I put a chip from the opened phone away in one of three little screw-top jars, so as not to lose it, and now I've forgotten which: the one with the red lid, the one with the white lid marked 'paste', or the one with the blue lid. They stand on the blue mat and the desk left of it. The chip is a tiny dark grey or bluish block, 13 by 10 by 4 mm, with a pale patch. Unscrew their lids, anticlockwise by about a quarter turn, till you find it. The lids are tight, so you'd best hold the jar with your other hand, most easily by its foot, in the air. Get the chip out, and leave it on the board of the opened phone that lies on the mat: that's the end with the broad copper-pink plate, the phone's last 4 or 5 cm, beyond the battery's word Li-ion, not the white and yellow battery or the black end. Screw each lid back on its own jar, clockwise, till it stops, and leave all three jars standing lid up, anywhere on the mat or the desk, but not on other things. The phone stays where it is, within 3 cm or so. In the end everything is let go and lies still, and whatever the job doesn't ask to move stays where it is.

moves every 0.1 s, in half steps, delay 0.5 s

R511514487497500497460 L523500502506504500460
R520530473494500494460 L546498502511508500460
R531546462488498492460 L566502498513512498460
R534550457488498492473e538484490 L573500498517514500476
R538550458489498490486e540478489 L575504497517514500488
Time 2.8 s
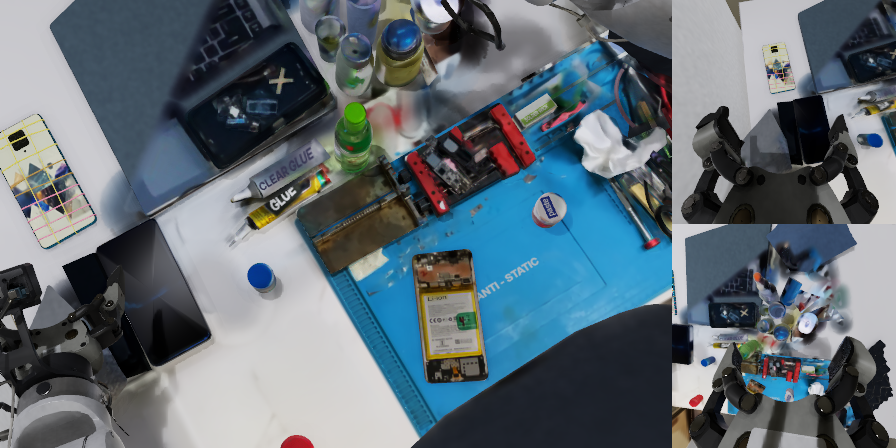C577 R522678366465582545580501560121e612651309 L428705284471558576594501535121e480700171

R528524480496500492495 L546504495509508499500
R525522477496500494500 L547504493511510498500
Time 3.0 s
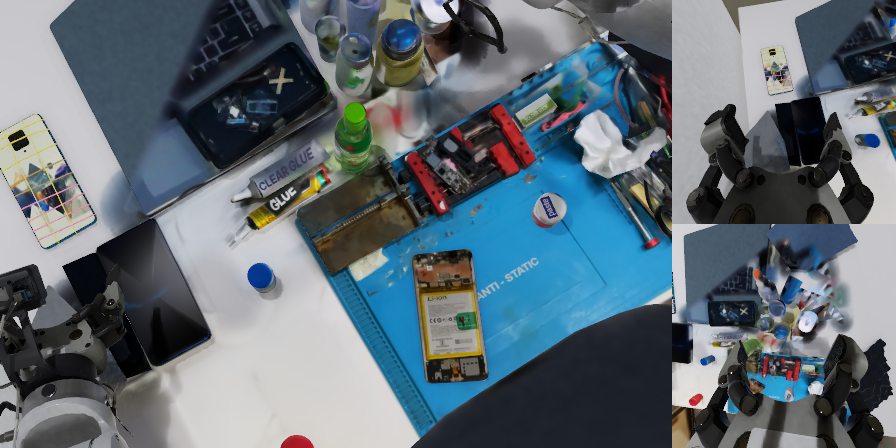C577 R524680363467584543580501560089e614652308 L432704284473554579595500532089e482700169

R531534462490498492500 L563496495519514500500
R538548454487498489500e530484487 L574504490518514498500
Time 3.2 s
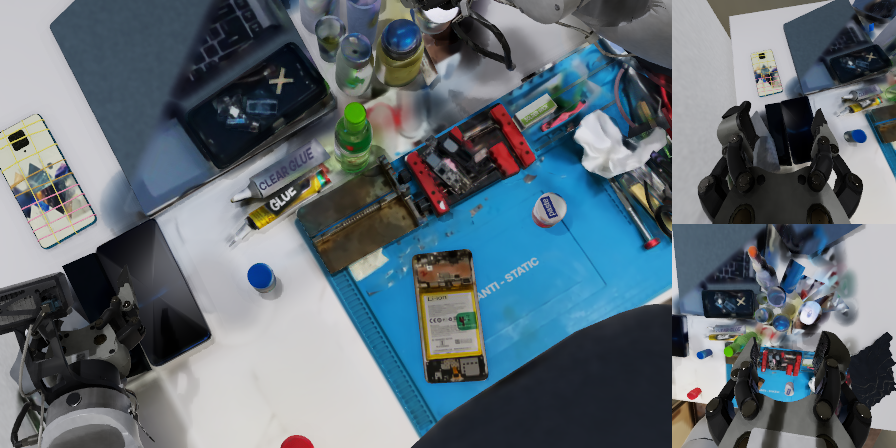C577 R526684360468586539579502561072e616651307 L437704284476550583596499529072e485699165

R540546455489500490500e532480488 L570502487518514498500
R543538458491500490500 L569500484517516500500
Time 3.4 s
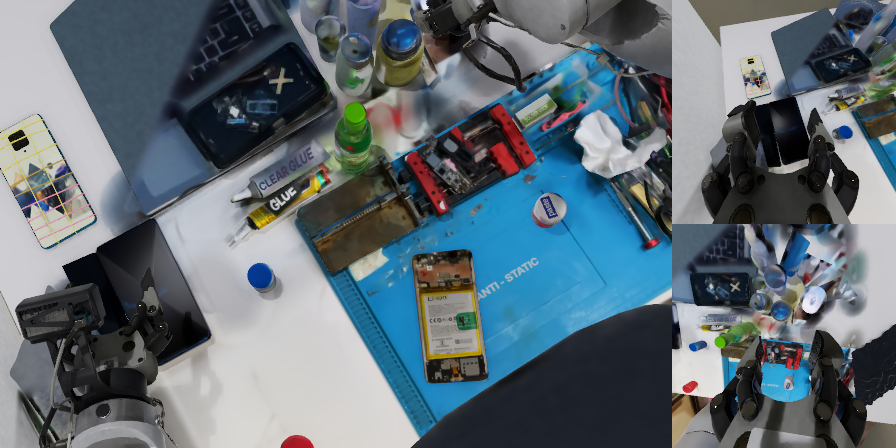C577 R530689356471589536579501561063e620649306 L445704284480545587597497524065e489697160

R541536457491498490500 L567502484517516500500
R542540453489498490500 L564502482517516500500
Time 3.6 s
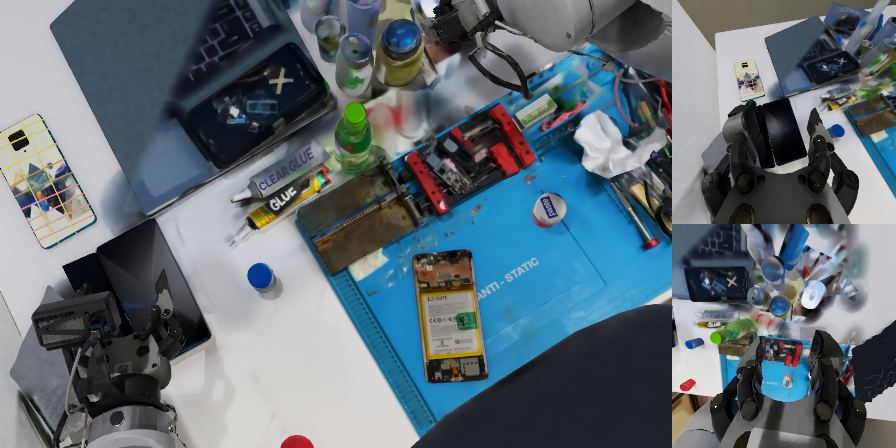C577 R533692352473590533579501562063e622649305 L451703284484538591598496519065e491696156

R542542449487500489500 L561504479517516500500
R543542450487500489500 L559502478517514500500
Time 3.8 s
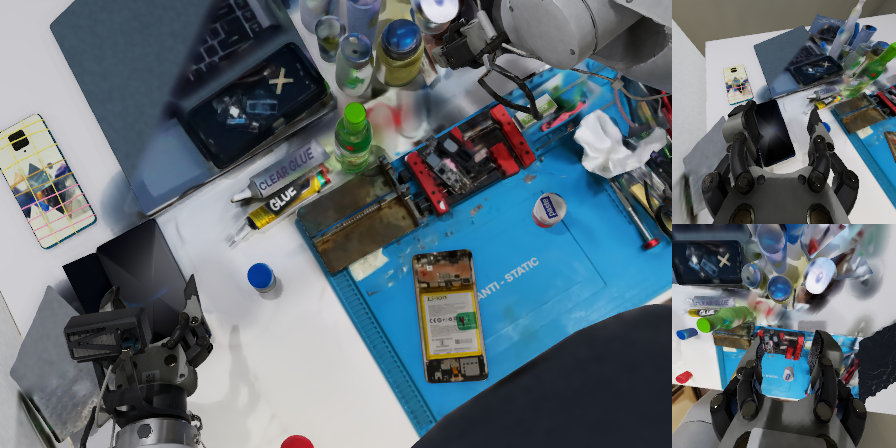C577 R536697347477593529578501562063e625648304 L458703283489531594599494514065e494693151

R543540450488498492500e527482484 L556502475517514500500
R544538448488498492500e527480484 L556500473518516498500
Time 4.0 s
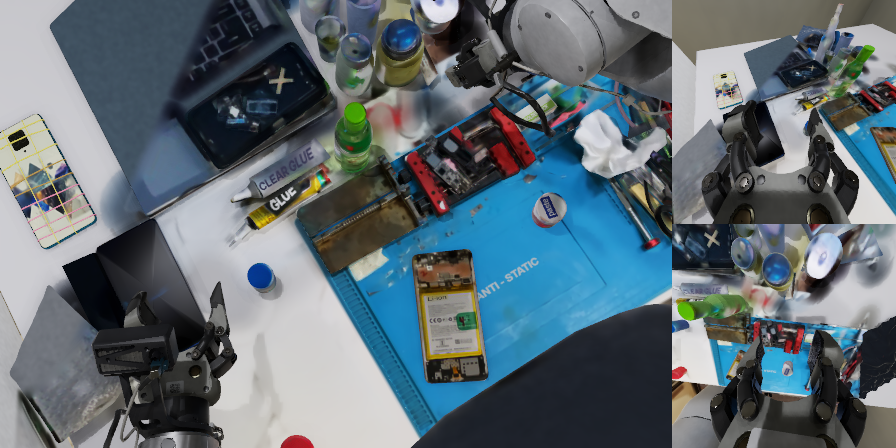C577 R540701343479594526578500563063e628647303 L465702282494524597600494507065e495690146

R544530454491500490500 L552500474517516500500
R542530453489500490500 L549500471517516500500
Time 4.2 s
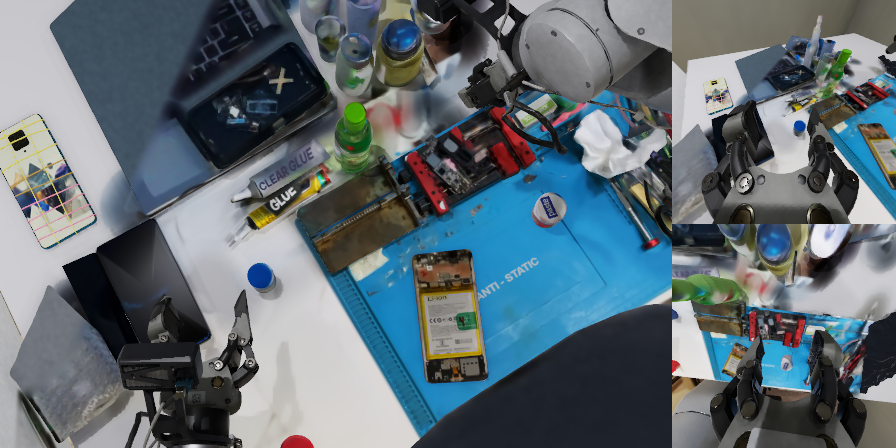C577 R544705338483596522578500563063e630647301 L471701280500517599600494501065e496688143

R546532448487498489500 L546498467517516500500
R544532448489498490500 L544500467517516500500
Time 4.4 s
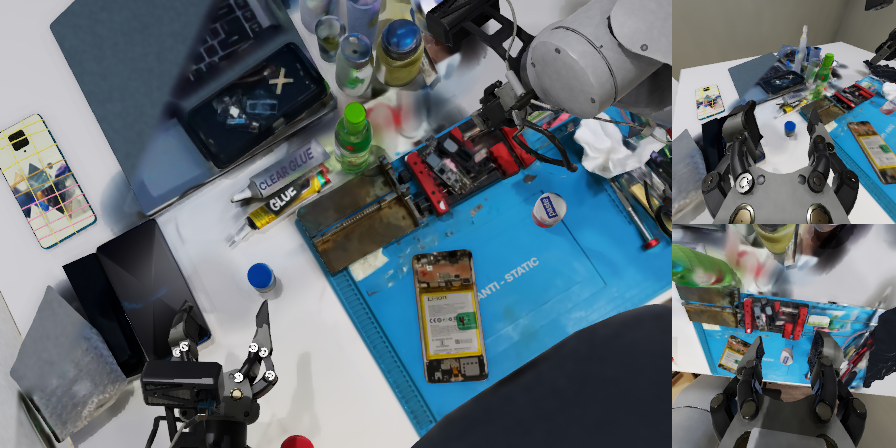C577 R548709332485598516577501564063e632646299 L477700278505509599600494496065e495686139

R545532446489498490500 L540498465517516500500
R547532445487500489500 L539498463517516500500
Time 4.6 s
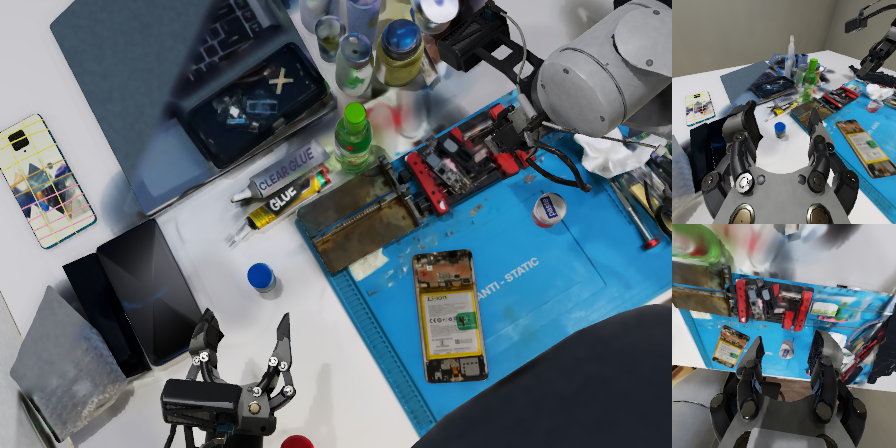C577 R553712327489598513577500564063e635645298 L482700275511502599599495489065e494684137

R547530447489500490500 L537496462517514500500
R529518468493500495500 L537496456519516500500
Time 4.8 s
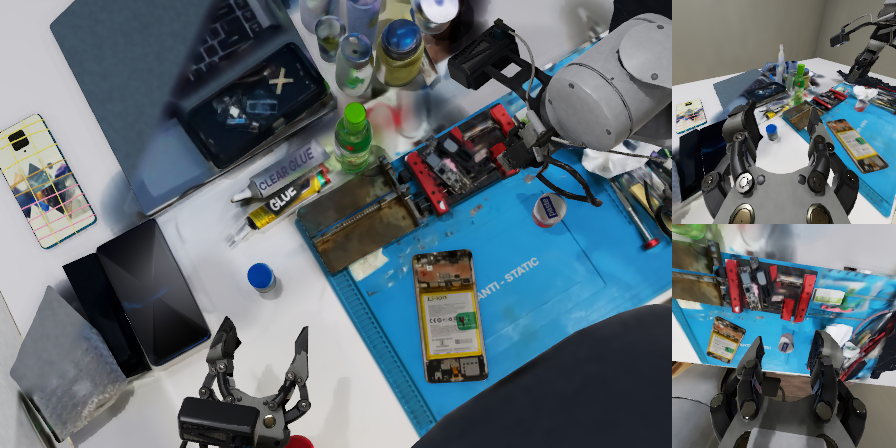C577 R556714324491599510577500564063e636645297 L486699273515497599599495485065e493683135

R510506489 L534494453519516500500
Re499488504 L527498459517514500500
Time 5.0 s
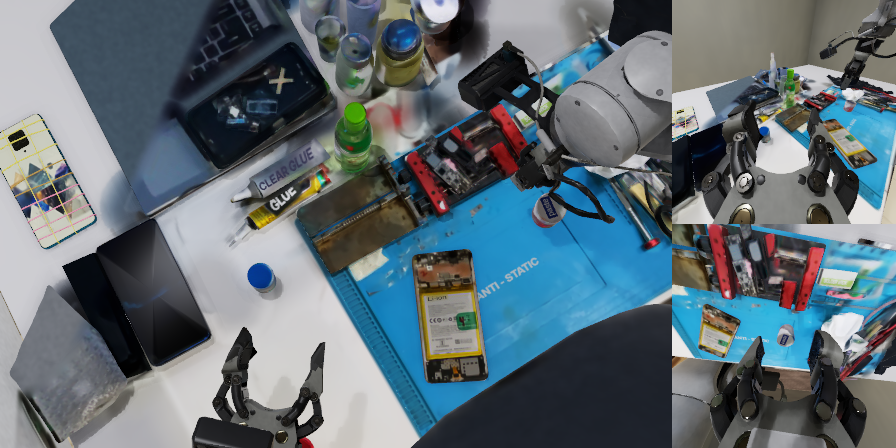C577 R561718317496600505576500565063e639644294 L491698269522488597597497477065e491681133

Re498488506 L516500478509508499500
R501496504 L510500483506506500500
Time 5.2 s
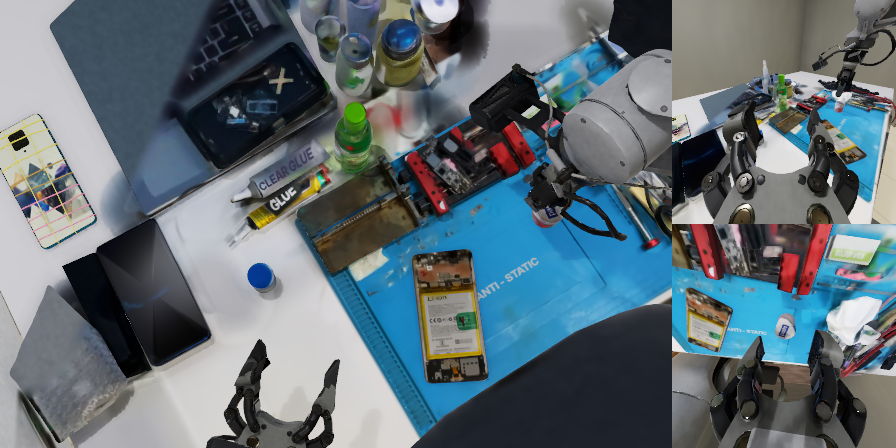C577 R566721312499600501576500565063e641644293 L495697265527481594596499472065e489680132

R499498504 L510494478510508501500
L510498478508508501500
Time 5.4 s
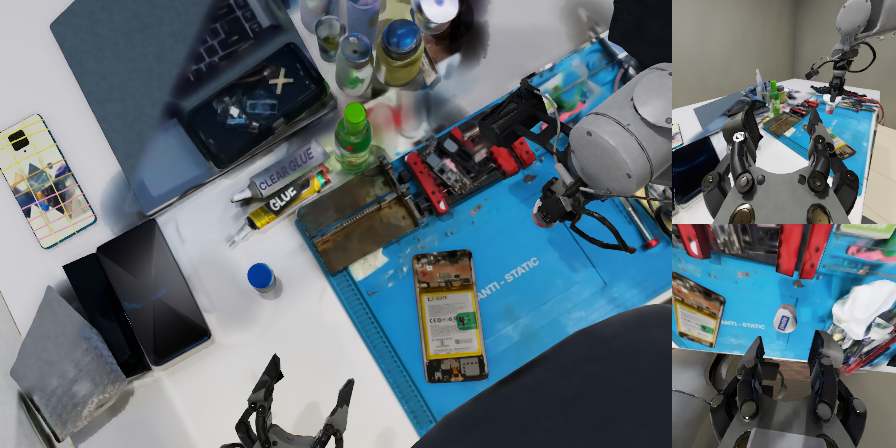C577 R567722310500600500576500565063e642643292 L498696260533474591594502467065e486679131

L509498482506506500500
L507498486506504500500
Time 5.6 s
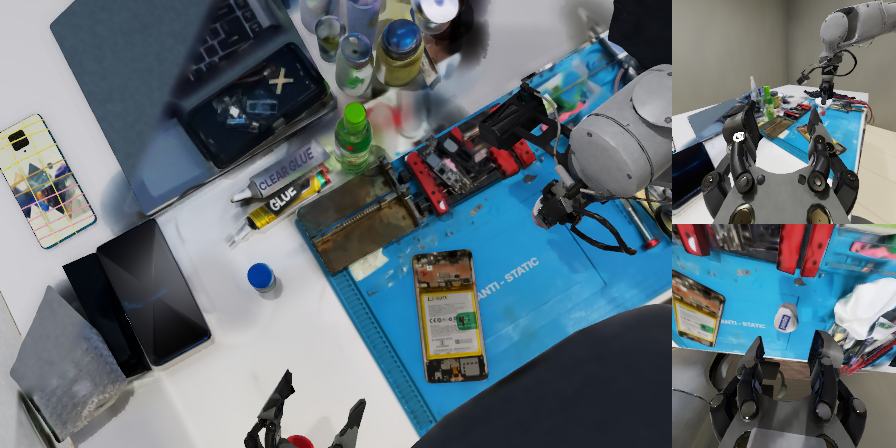C577 R567722310500600499576501565063e642643292 L500696257535470589593502464065e485679131

L505498491
L505498491502504501500
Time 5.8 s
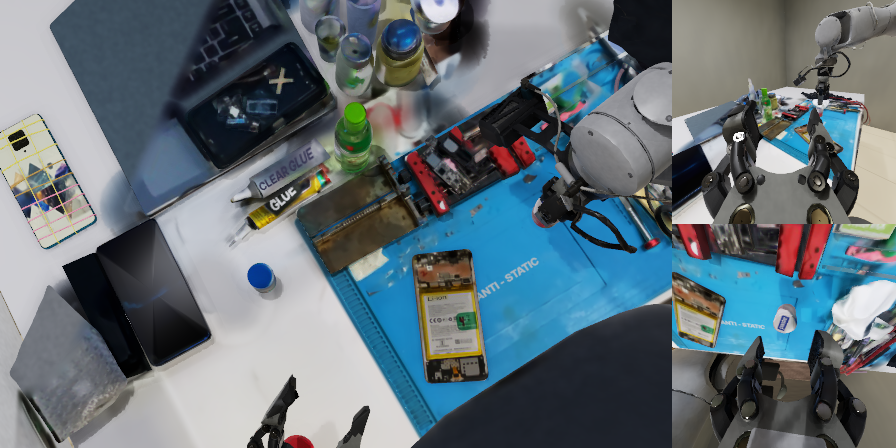C577 R567722310499600500576500565063e642642292 L501695255538467586592504461065e483679131

L506496489504504499500
L507496487506504500500
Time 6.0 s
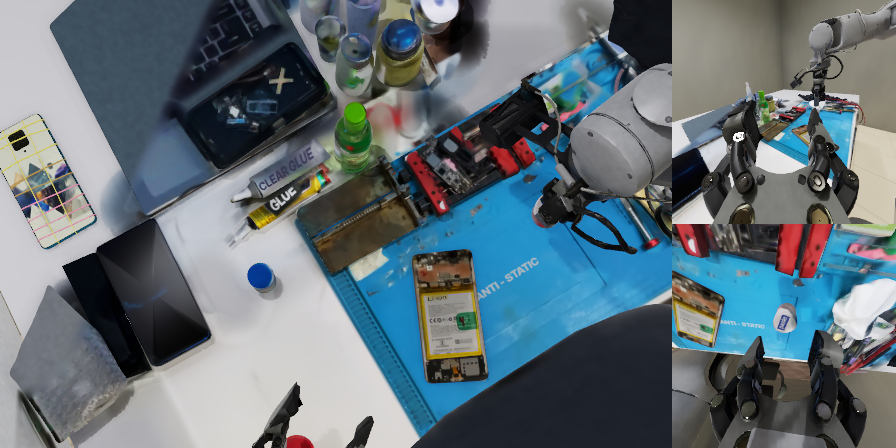C577 R567722310500600500576500565063e642642292 L502695253540465585591505459065e482678130

L504500489
L502500494
